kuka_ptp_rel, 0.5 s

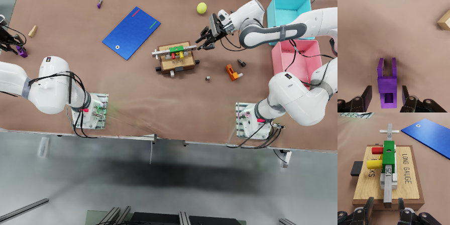R joints 125 -68 -104 -141 -51 154 -47, 380 -138 139, -15 69 -71, 97 23 1, 41. L joints 96 55 -52 -92 48 104 -3, 335 1026 32, -24 -15 -96, 50 -86 0, 50. Camera -246 9 1035, 22 1 -98, 6 -100 0

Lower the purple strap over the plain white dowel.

R: GRIP(40.1)
L: PTP_REL {A1 -0.07, A2 0.28, A3 0.03, A4 0.15, A5 0.05, A6 -0.20, A7 0.19}
L: GRIP(50.2)
